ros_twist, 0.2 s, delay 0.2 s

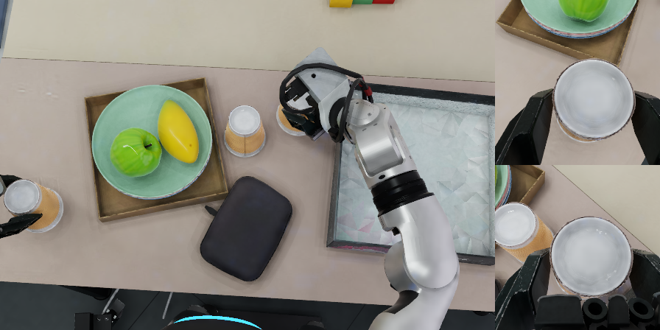R 432 -81 115, 50 50 -71, 71 -70 0, 56. L 256 301 115, 41 -59 -69, -81 -58 1, 55. Camera 76 -23 911, 30 2 -95, 6 -100 0

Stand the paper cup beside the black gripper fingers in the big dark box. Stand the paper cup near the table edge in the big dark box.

right_twist: {linear: {x: -0.001, y: -0.003, z: -0.001}, angular: {x: 0.00, y: 0.00, z: 0.00}}
right_gripper: {position: 0.054}
left_twist: {linear: {x: 0.001, y: 0.002, z: 0.001}, angular: {x: 0.00, y: 0.00, z: 0.00}}
left_gripper: {position: 0.055}
